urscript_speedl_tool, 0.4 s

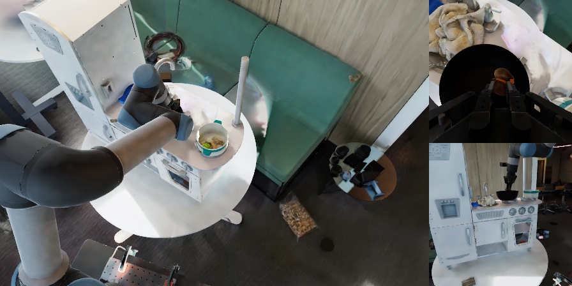R -180 960 737, 8 96 28, 100 -8 0, 18. Camera 1535, 0 85 52, 100 0 0

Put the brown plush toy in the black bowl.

speedl(in_tool([-0.014, -0.007, 0.058, 0.00, 0.00, 0.00]), a=5)
rq_move(199)
